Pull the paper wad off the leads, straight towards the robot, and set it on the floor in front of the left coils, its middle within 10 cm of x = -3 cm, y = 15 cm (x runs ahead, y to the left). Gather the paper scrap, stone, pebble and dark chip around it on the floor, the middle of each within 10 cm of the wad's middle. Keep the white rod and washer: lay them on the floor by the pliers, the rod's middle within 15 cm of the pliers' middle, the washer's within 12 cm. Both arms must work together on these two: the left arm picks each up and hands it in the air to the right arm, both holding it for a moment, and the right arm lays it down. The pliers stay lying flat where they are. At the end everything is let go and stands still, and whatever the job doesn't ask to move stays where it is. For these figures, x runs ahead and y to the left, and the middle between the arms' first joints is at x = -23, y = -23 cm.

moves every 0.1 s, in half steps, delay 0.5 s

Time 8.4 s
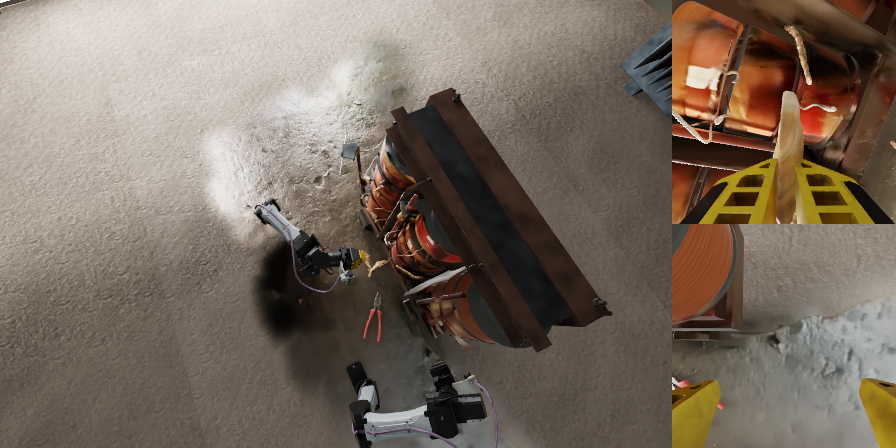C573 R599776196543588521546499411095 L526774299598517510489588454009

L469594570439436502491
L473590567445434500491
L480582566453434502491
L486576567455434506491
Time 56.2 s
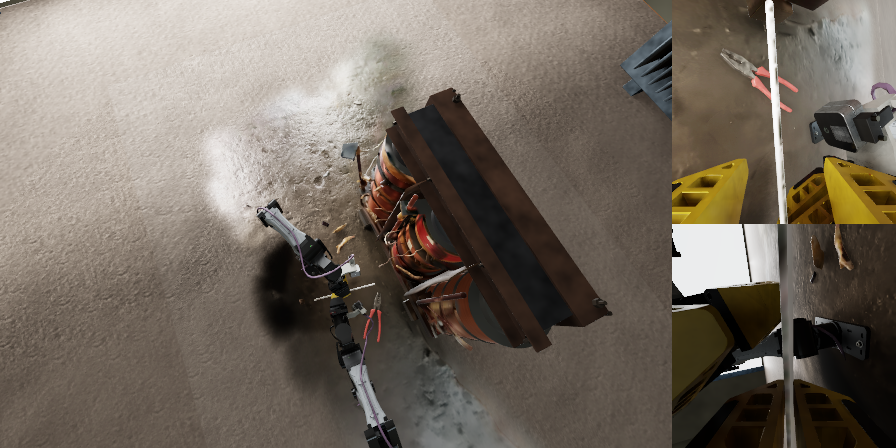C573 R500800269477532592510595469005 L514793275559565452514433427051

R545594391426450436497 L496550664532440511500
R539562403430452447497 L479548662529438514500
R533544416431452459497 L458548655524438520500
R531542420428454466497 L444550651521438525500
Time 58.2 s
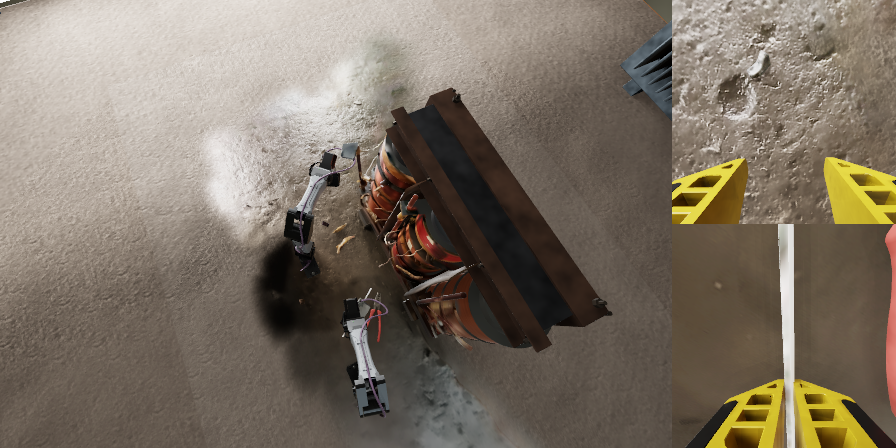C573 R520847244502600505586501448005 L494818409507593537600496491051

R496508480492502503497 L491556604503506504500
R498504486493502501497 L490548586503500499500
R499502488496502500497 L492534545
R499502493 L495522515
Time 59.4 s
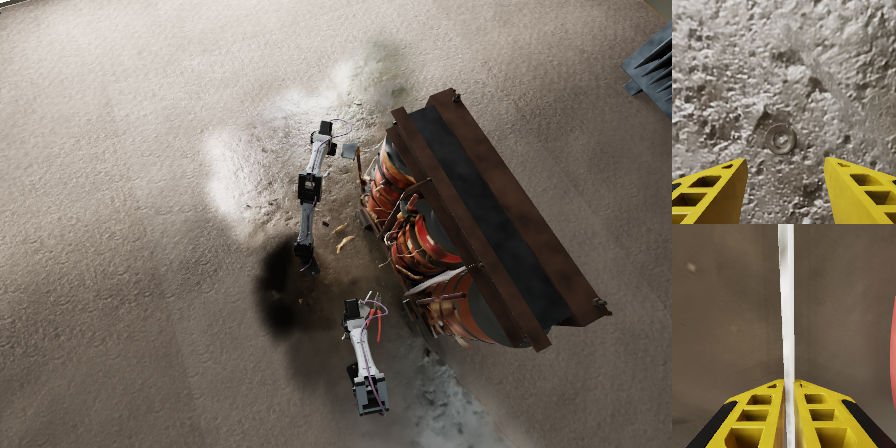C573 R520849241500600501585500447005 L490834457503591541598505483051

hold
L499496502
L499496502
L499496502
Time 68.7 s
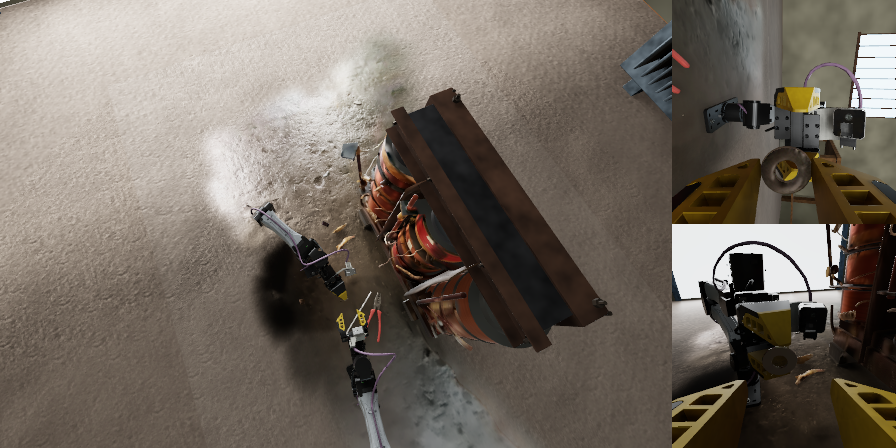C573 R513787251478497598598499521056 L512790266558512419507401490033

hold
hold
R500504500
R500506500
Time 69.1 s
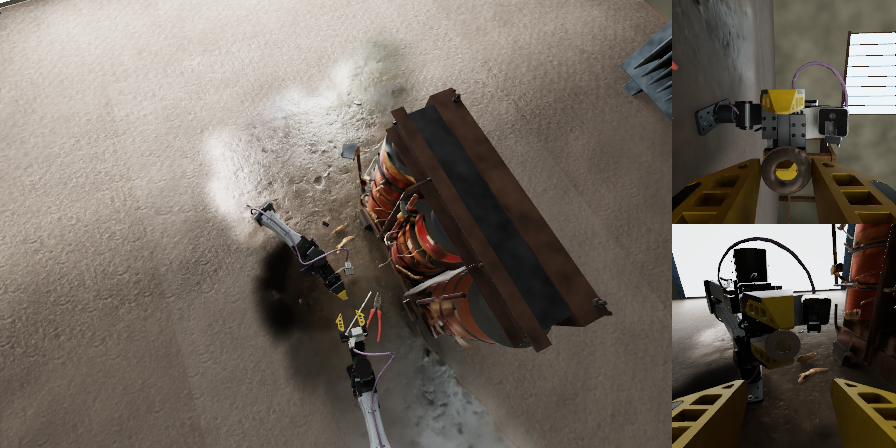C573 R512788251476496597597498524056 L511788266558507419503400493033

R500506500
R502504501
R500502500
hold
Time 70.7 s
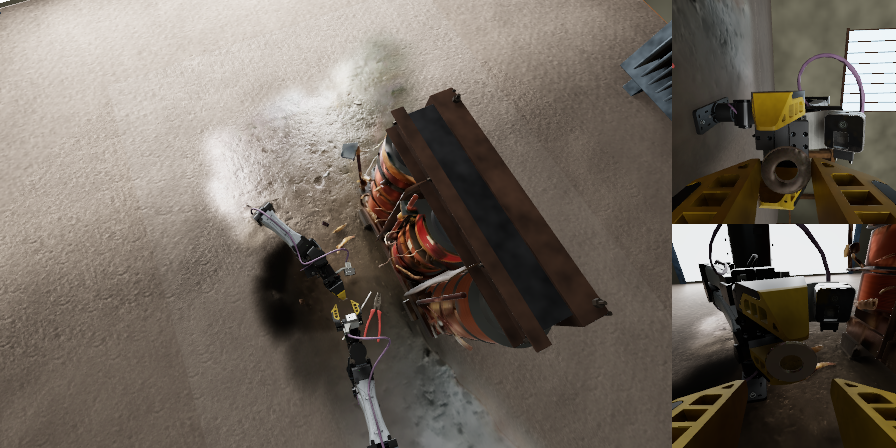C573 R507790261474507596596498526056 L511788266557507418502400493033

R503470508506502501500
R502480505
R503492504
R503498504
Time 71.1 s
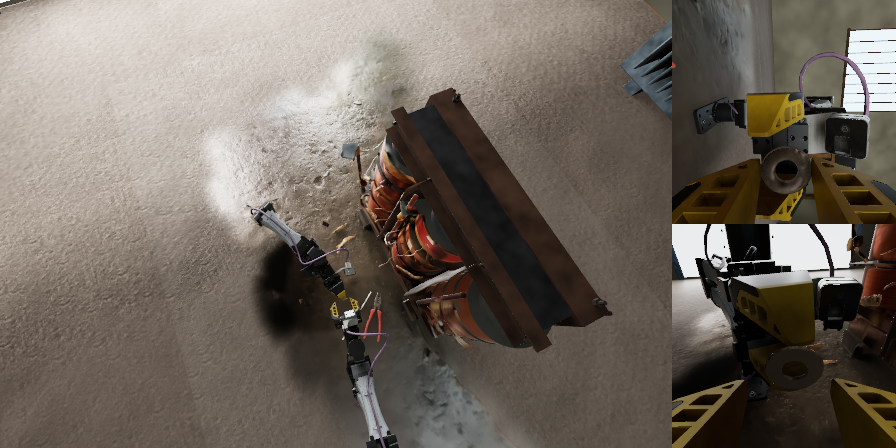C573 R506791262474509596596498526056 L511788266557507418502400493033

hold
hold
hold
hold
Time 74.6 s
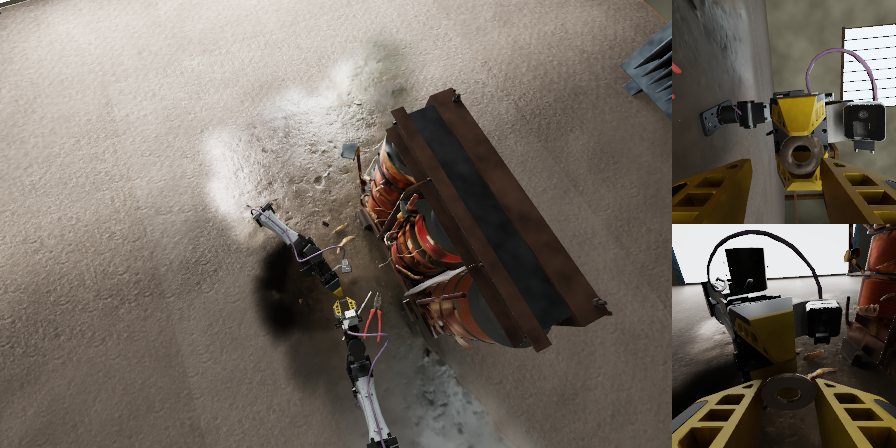C573 R507787262475506597597500525033 L507792268557506418495401489045

R616622437437582539490 L411584538565560471500
R607598442442582534490 L419572541559560473500
R603580445444582529490 L427566543558558474500
R597574444442584524490 L438552542559554477500
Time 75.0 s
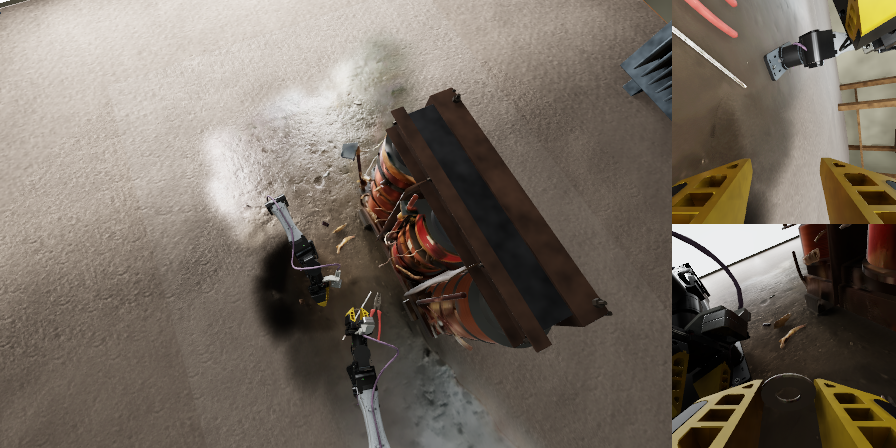C573 R523801254499528596596526493033 L491813261532543416484415450045

R594572441440584518490 L446544539559550479500
R590564450445582514490 L458532529555544482500
R591556461450580507490 L462526520552540483500
R583562493461564504490 L468516507541530488500
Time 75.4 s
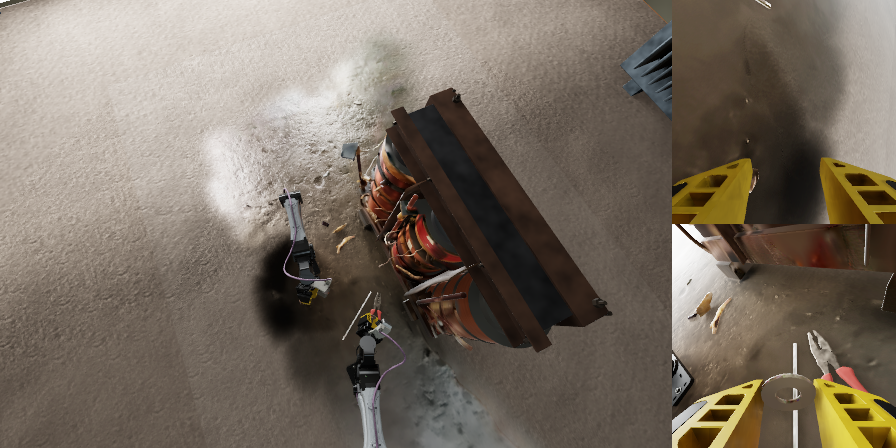C573 R541817248526557578578535449033 L475826263510567427455437436045

R576568518469548501490 L471506495528522493500
R552576511474528499490 L485498495513510495500
R532576502478516499490 L495492497505504498500
R516560490483508499490 L500490500
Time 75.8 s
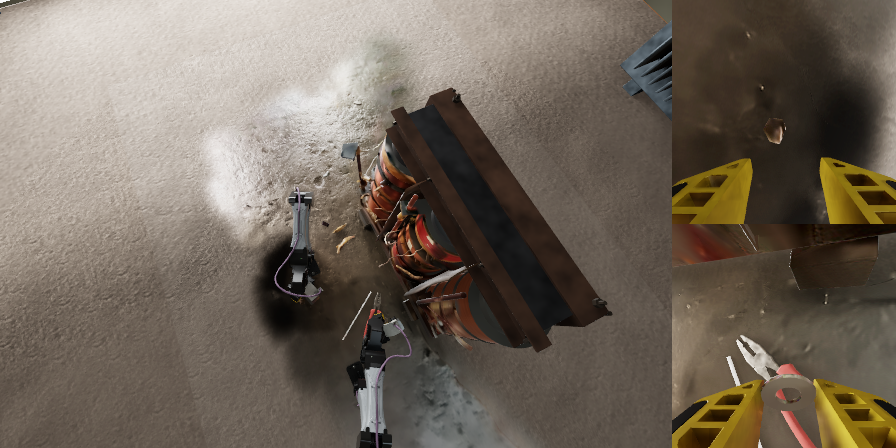C573 R555826244543578545548523415033 L464835266499587450432463437045

R511548485486506498490 L504492502
R507544475484506497490 L502492501
R505546467481506498490 L503494504
R504540464481506498490 L501494503
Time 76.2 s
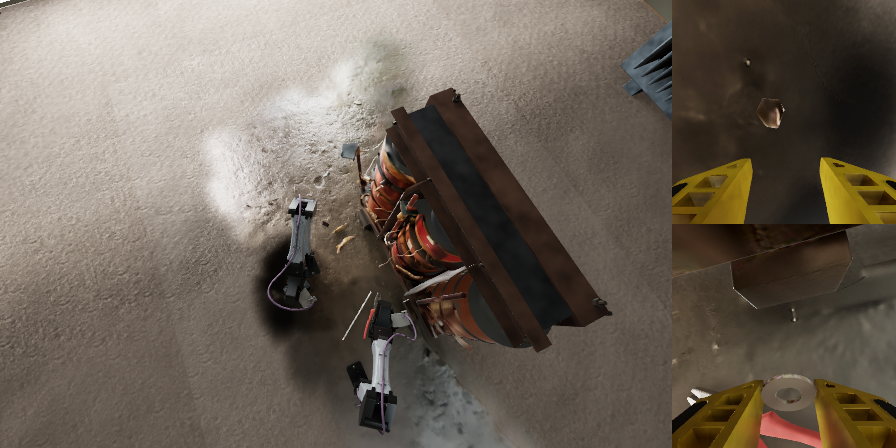C573 R565837248547585522528509404033 L459838265496594466424475440045

R504532464483506499490 L503498504
R505524465486506498490
R505522465486506498490
R505522465486506498490
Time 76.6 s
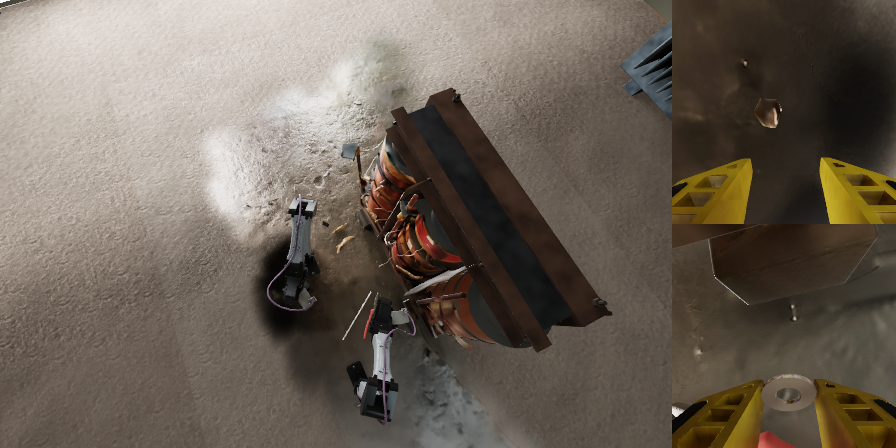C573 R565843249547586519527506404033 L458837265496594466424475440045

R505522467486504498490
R502522468486504498490
R501516474490504498490
R501508483492502498490
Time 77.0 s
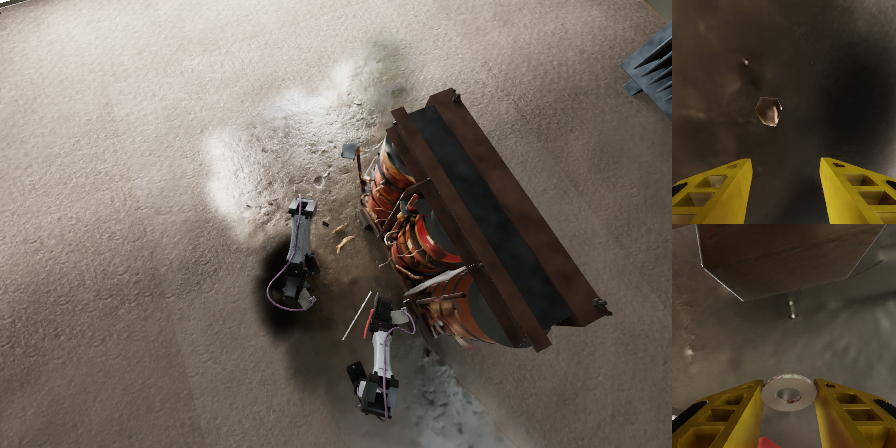C573 R565844249547587517527504404033 L459837266496594467424476440045

R502502492
hold
hold
hold
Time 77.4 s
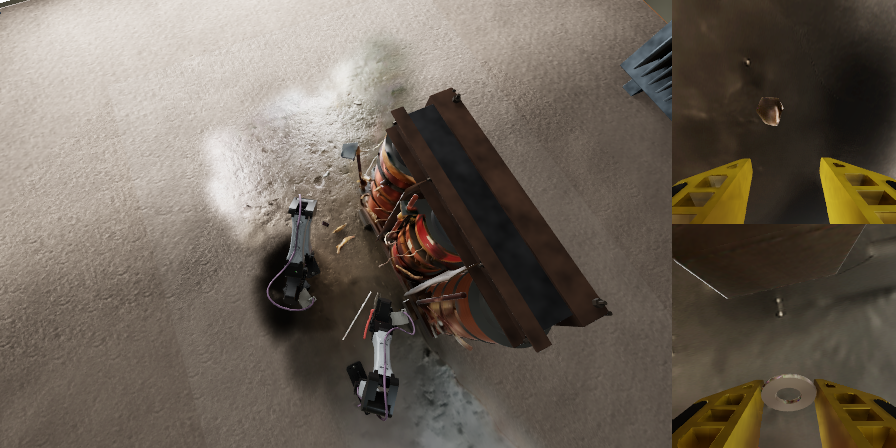C573 R566847247548587513526500403033 L459837266497594467423476440045

hold
hold
hold
hold
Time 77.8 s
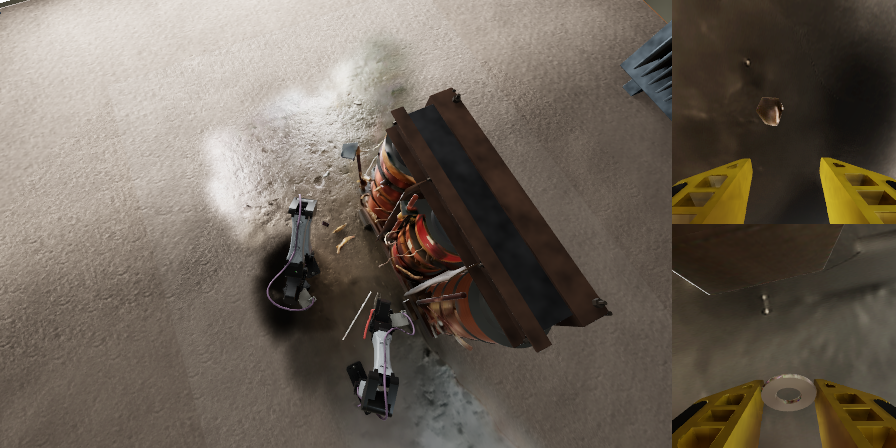C573 R566847245548587510525498403033 L459837266497594467423476440045

hold
R499498502502500501516 L507502490503522488500
R499498502502500501516 L514502480508542479500
R491478496491478509514 L522518468522554477500
R484458488482456516500 L528536464533554476500
R466428473471424528500 L520552476540538486500
R452402466469400538500 L511556490539522492500
R439400447471392542500 L506540501526508497500
R429412429474392541500 L505528504519502498500
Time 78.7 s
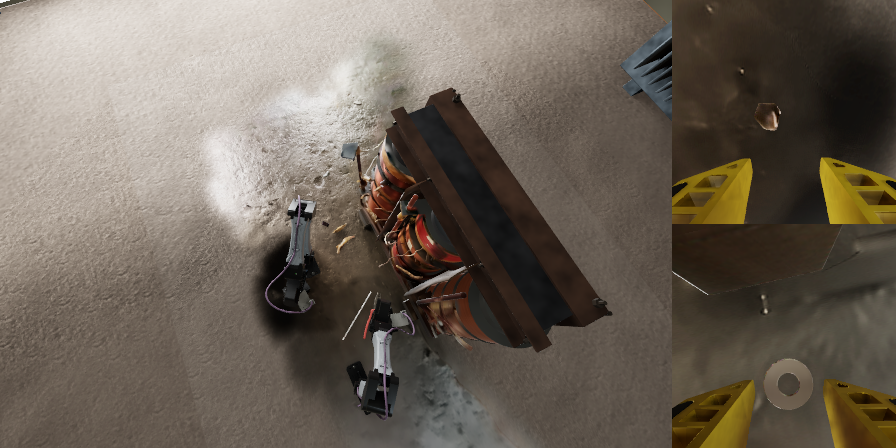C573 R566847245548587510525497403047 L459837264498595469416482448045

R425432411478402538500 L504518506512500499500
R426442408486414535500 L504516506511498501500
R446450431497440525500 L504518506512498499500
R465454453508460517500 L503518508513498500500
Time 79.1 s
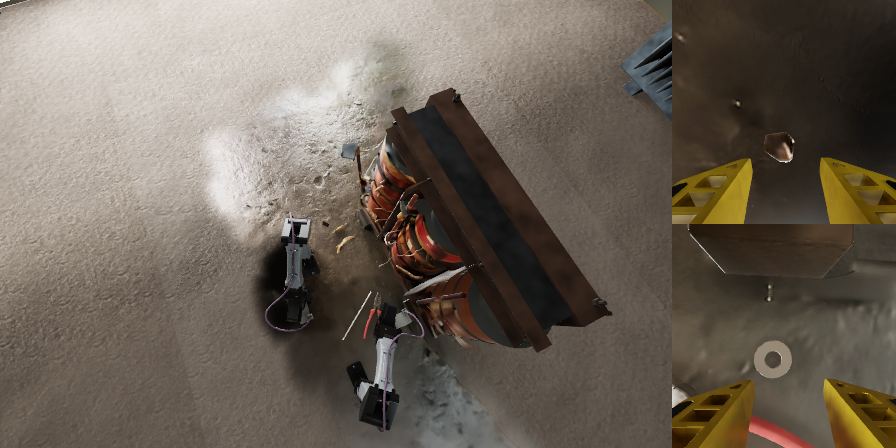C573 R565837241536593512553490416047 L461845259502600491407498462045

R475470477508476511500 L503514508511498501500
R479482492506484510500 L503508508506498501500
R481490502506488507500 L504506511
R484492506506492507500 L504504511
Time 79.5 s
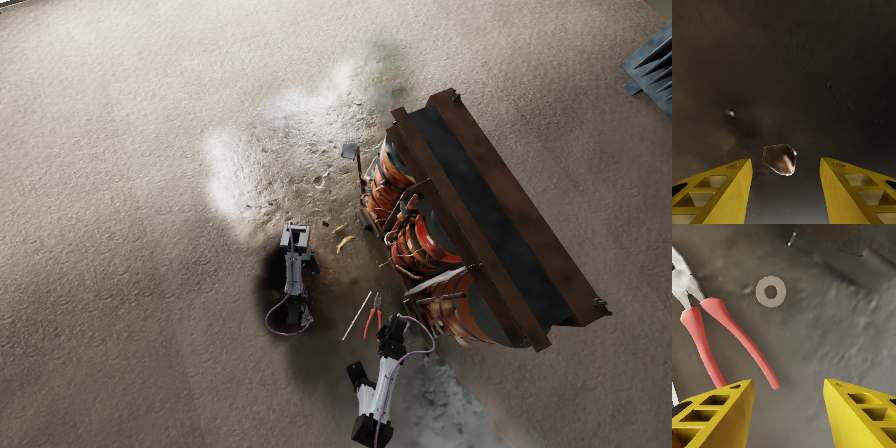C573 R558826229517598513584492446047 L461848259503600497407501463045

R487490509508494506500 L503504512
R487490509508494506500 L501504512
R489490508507496503500 L500504509
R494492508505498503500 L500504509
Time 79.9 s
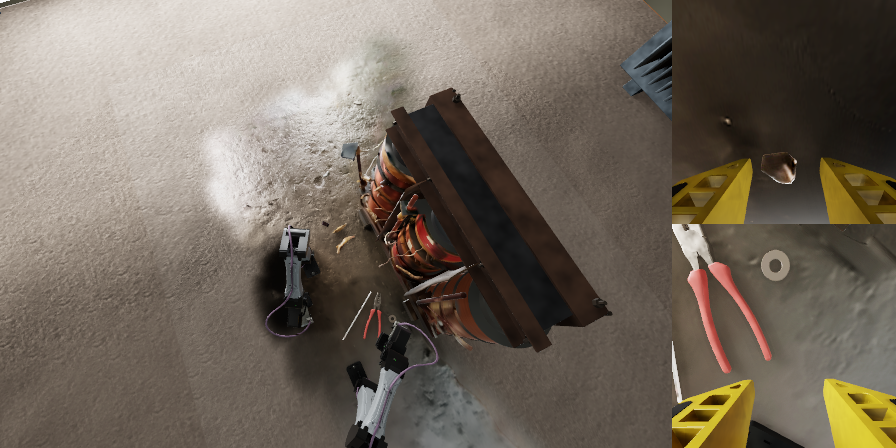C573 R556823224513598514589495454047 L461850258503600499407502463045

R497492505 L500504509
R500496504 L500504509
L498504508
L498504508
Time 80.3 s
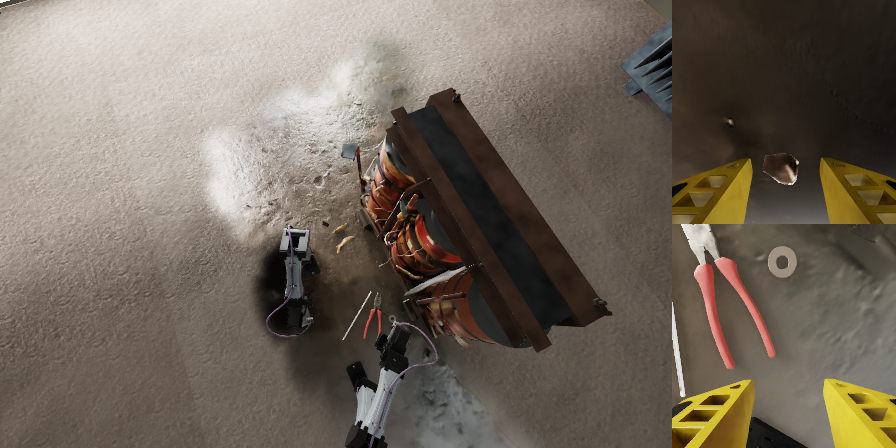C573 R555823224511598515590497457047 L462850258503600499407502463045

L499504506
L498502504
hold
hold
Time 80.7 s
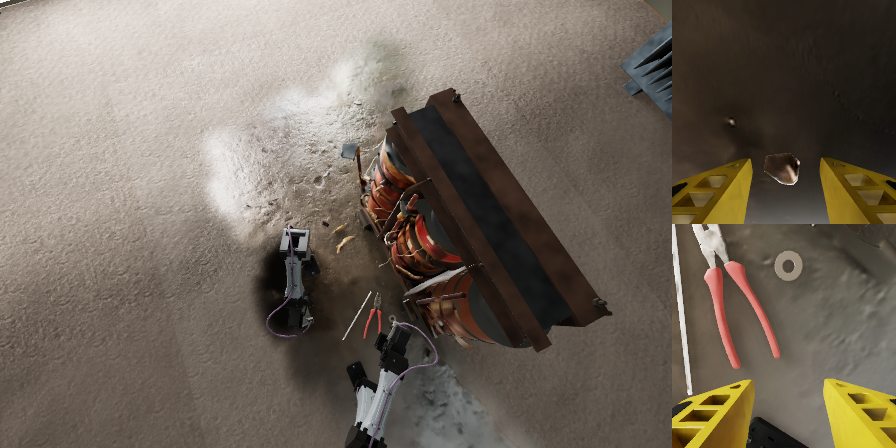C573 R554822224509598518590499457047 L462850258503600500407502463045

hold
hold
hold
L500500500500500500460
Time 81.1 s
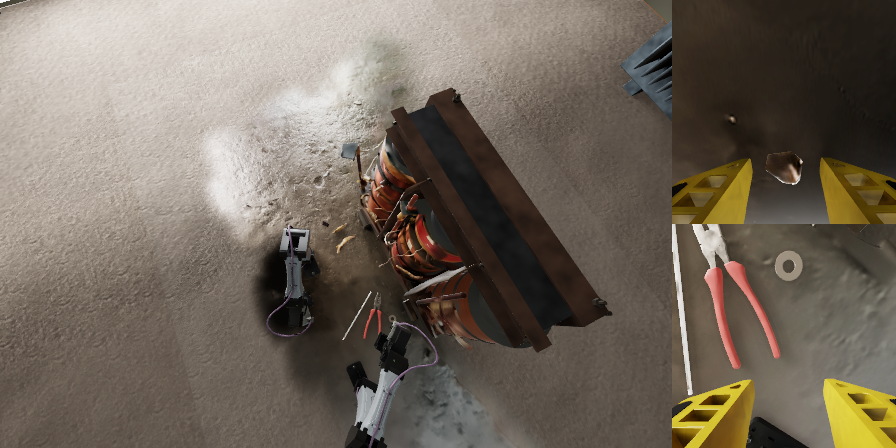C573 R554822224509598518590499457047 L462850259503600500407503463045

L500500500500500500460
L500500500500500500475
L500500500500500500478
L500500500500500500478
L500500500500500500478
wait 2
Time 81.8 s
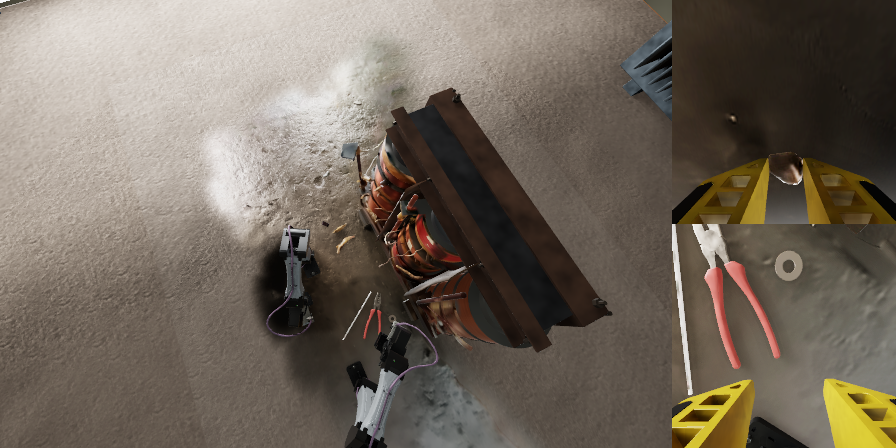C573 R554822224509598518590499457047 L462850259503600501407503463022

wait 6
L500480500487500500490
L501458498475500501490
L515428505453492500490
L531406510440486501490
L576422527446458497490
L613446542462436496490
L636478553488420497490
L637494560506418501490
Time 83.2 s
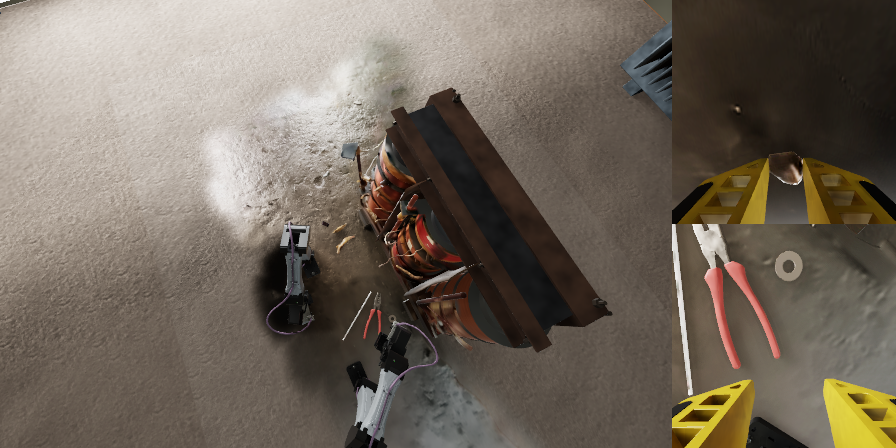C573 R554822225509598518590499457047 L462847260503600495407500462022

L630496568515420505490
L627490573518420509490
L616480588514420509490
L606476603509420509490
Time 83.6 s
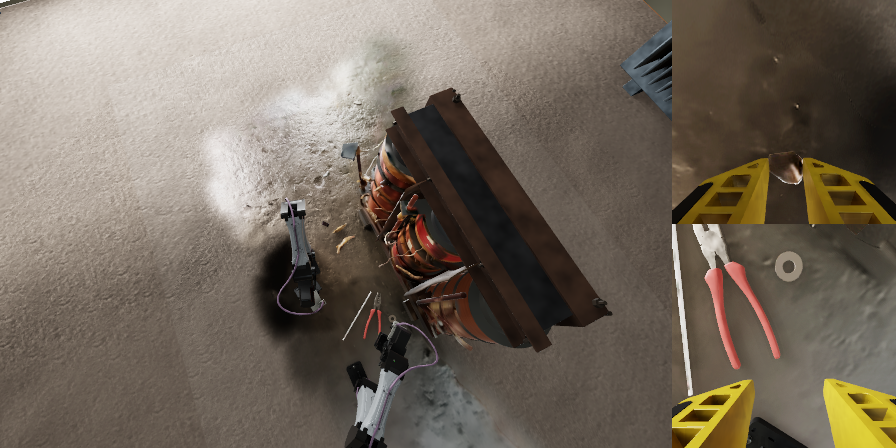C573 R554822225509598518590499457047 L476834265510595469421488440022

L568480627505418504490
L539486642502418501490
L499488643500418491490
L473492642500416482490
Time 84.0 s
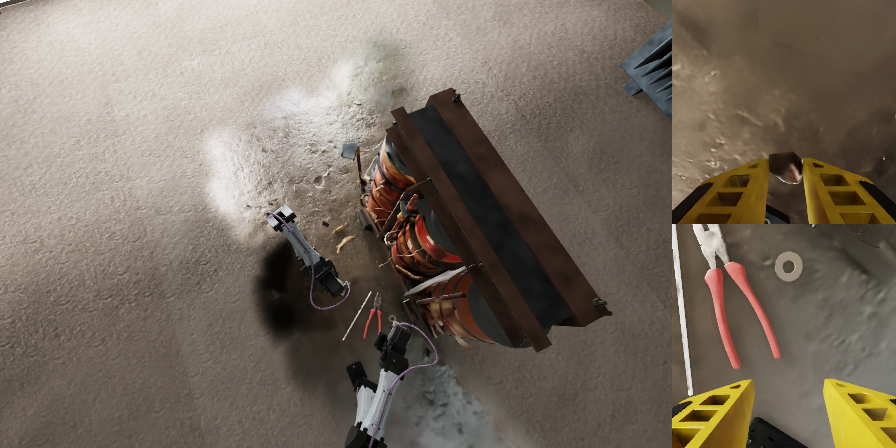C573 R554822225509598518590499457047 L499836280515598487462494408022

L449498626502418477490
L444500615506418474490
L454498611509420476490
L466494614511418476490
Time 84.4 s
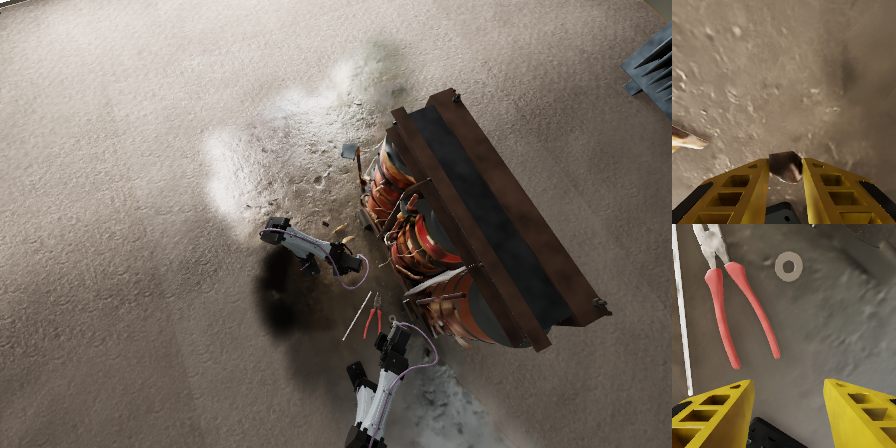C573 R554822225509598518590499457047 L512835303515599498513496401022

L475518599501430498490
L480544584491444515490
L489558548482470525490
L493558523479486526490
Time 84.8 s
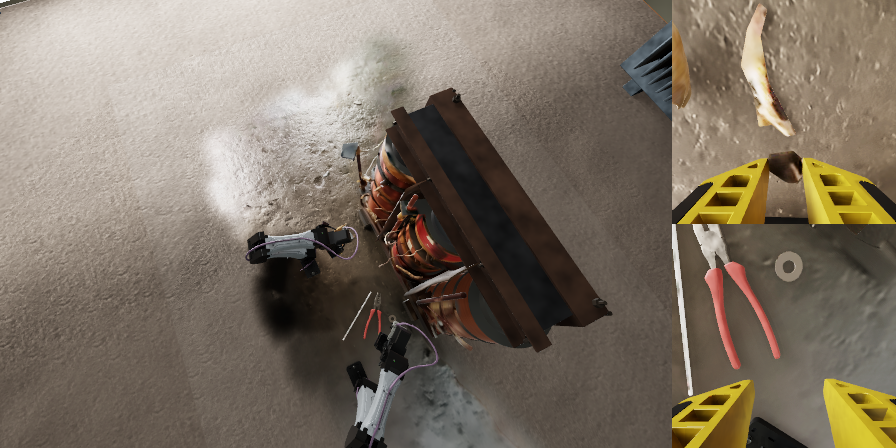C573 R554822225509598518590499457047 L504834326525596510560492421022

L503540512489498515490
L509524513497500507490
L506520510497502505490
L501520503494502508490
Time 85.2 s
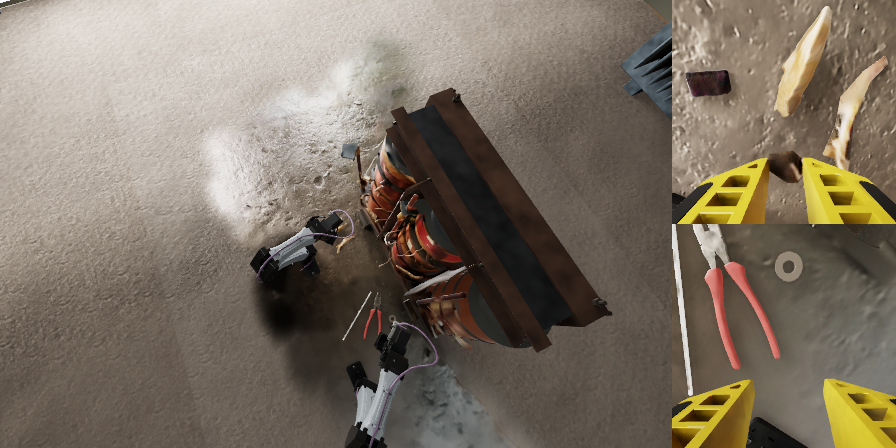C573 R554822225509598518590499457047 L496839342514598515588495453022

L501514503496502505490
L502506505
L507498508
L507498508
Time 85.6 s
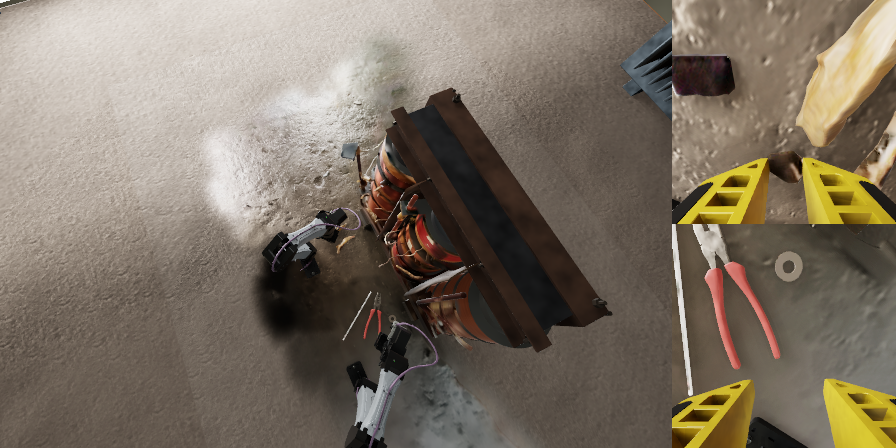C573 R554822225509598518590499457047 L494847342500600503590501456022

L506498507
L506498507
L506498507
L504498506
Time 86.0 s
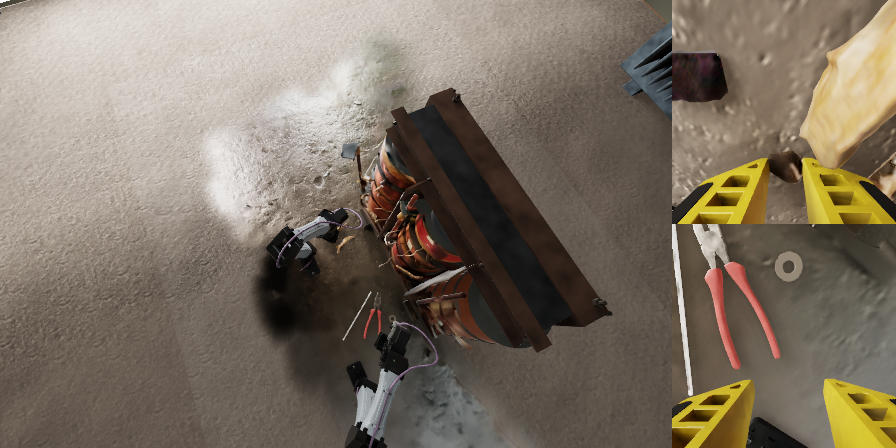C573 R554822225509598518590499457047 L494850342496600500590503456022

L503498504
hold
hold
hold
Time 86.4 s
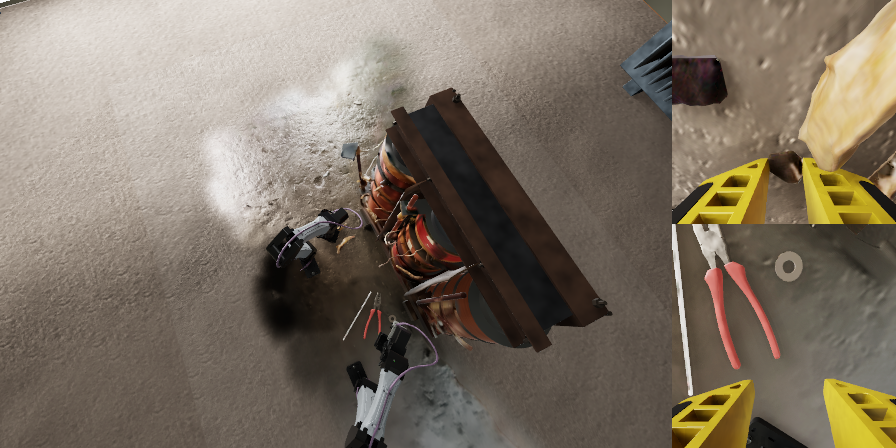C573 R554822225509598518590499457047 L494850342497600500590503456022

hold
hold
L500500500500500500535
L500500500500500500535
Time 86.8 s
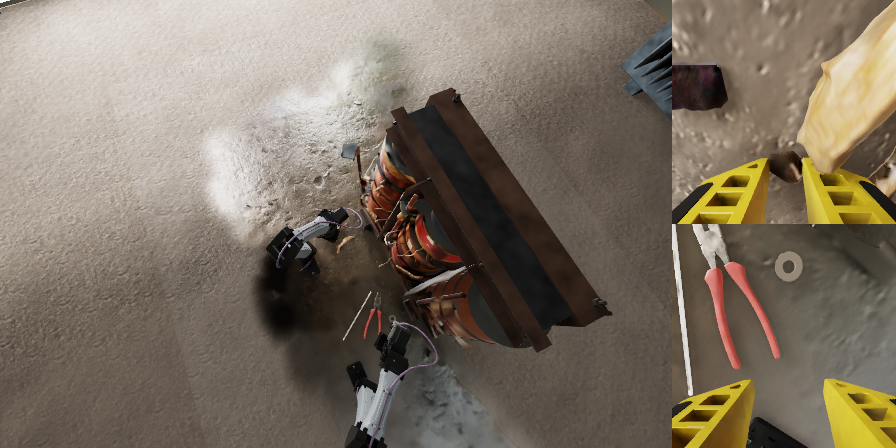C573 R554822225509598518590499457047 L495850343498600501589503455022

L500500500500500500528
hold
hold
hold
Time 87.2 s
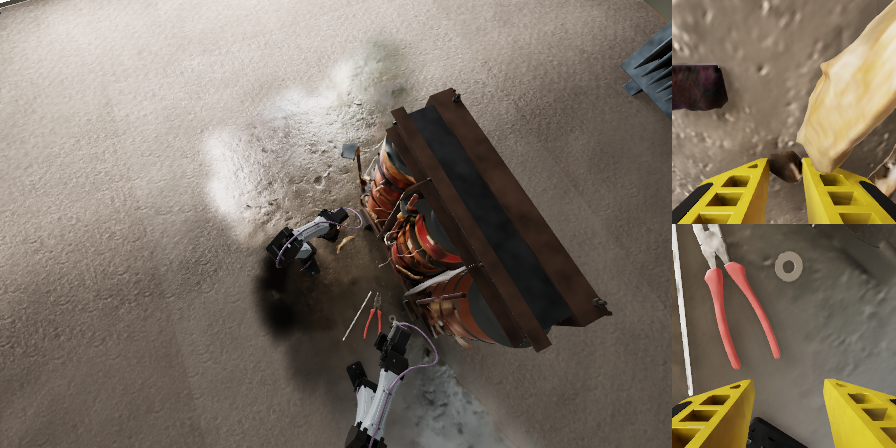C573 R554822225509598518590499457047 L495849343498600501589503455027

L484478486
L469456472501498498500
L475416501504480495500
L487390538504462495500
L496410602496440505500
L501446644486430511500
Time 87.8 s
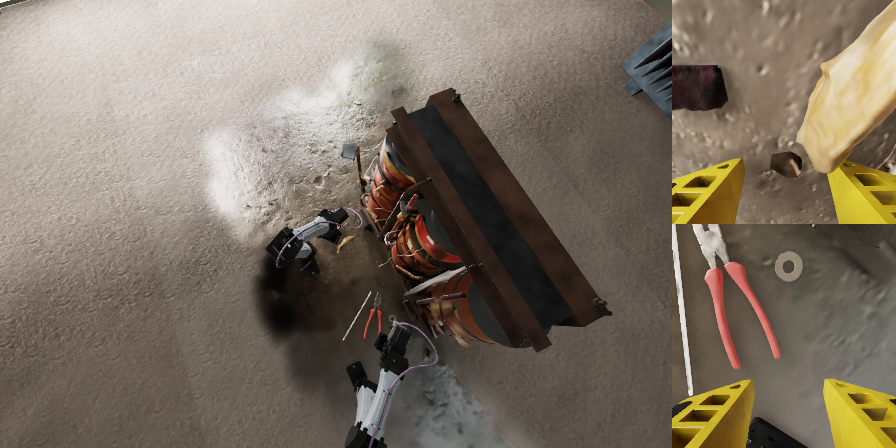C573 R554822225509598518590499457047 L495849343498600501589502455055

L489488660478430514500
L486504666480436510500
L489500669494446504500
L493500674502454501500
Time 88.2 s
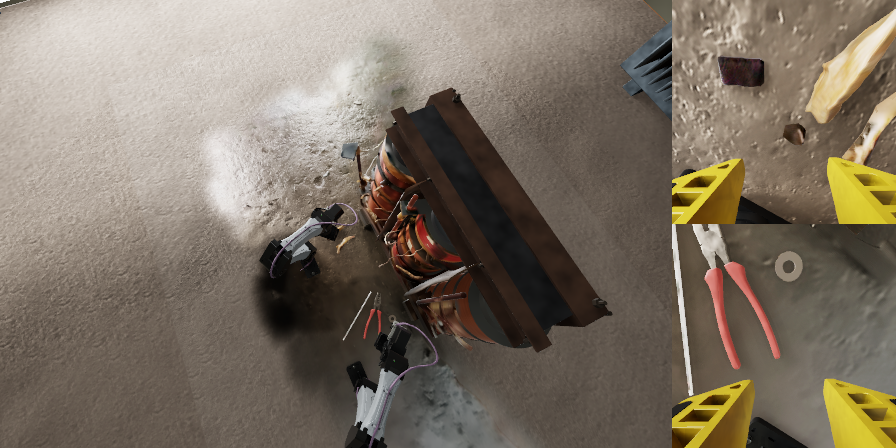C573 R554822225509598518590499457047 L492835347503600508594499466055

L495508670504462500500
L495514670507466499500
L498518665510472498500
L500522659511476496500
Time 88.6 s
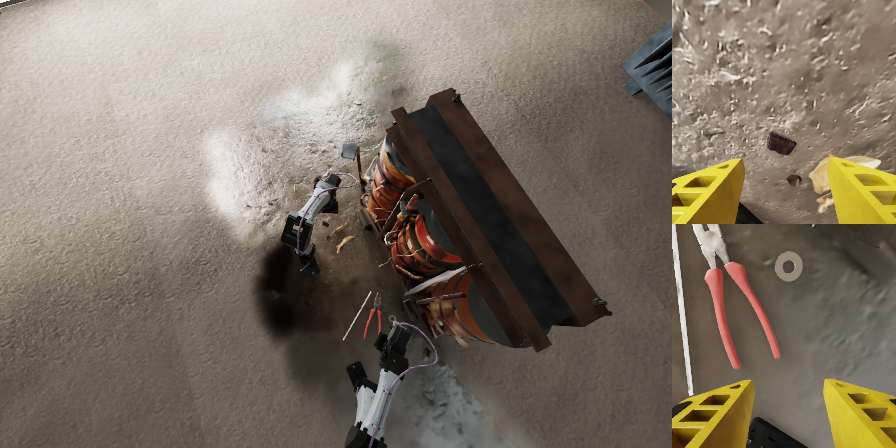C573 R554822225509598518590499457047 L490833379496600497600504506055

L503522630510484498500
L505522606508488497500
L501518558503492499500
L501514527
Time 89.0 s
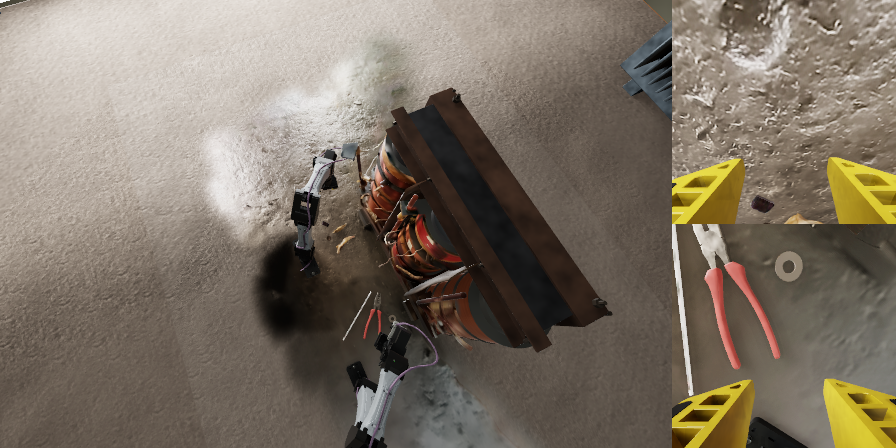C573 R554822225509598518590499457047 L489834408498600501597502524055

L498512504
L499512502
L499512502
L499512502
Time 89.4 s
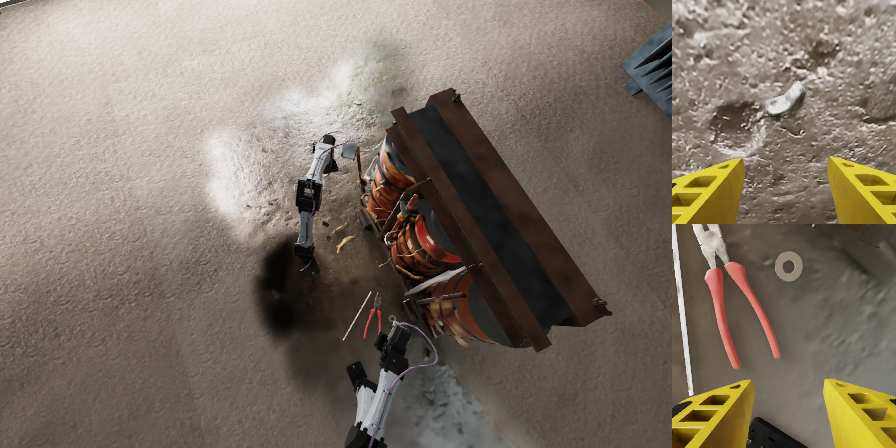C573 R554822225509598518590499457047 L489836426500600508596498529055

L499510502
L497508501
L497504501
hold
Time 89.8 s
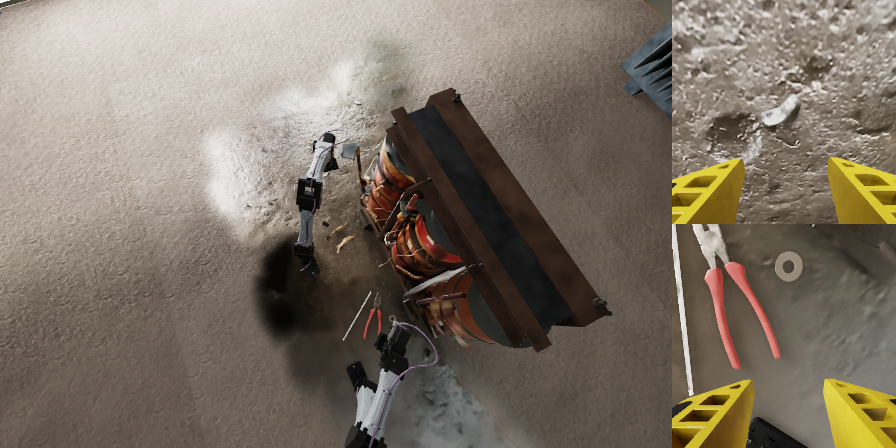C573 R554822225509598518590499457047 L489836427500600509595498530055

hold
hold
hold
hold
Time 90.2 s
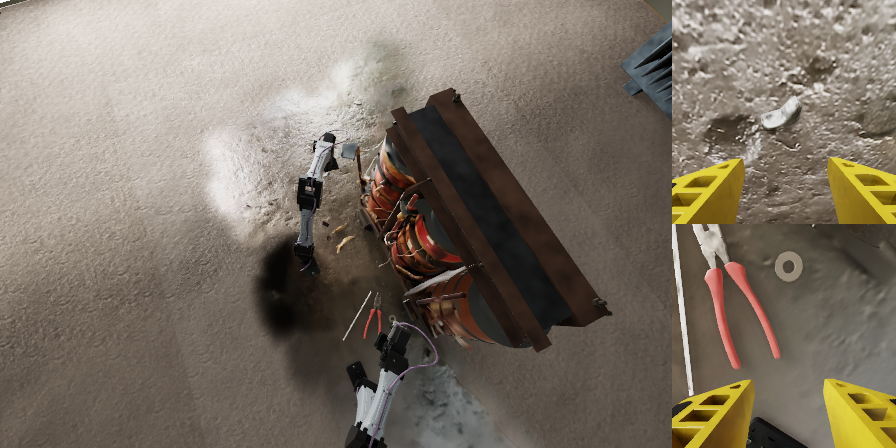C573 R554822225509598518590499457047 L489837428499600507595499531055

L501524503495498502500
L499548506490496502500
L497560505488496503500
L496560503488496503500
L496536503495496502500
L499516506
L498506508
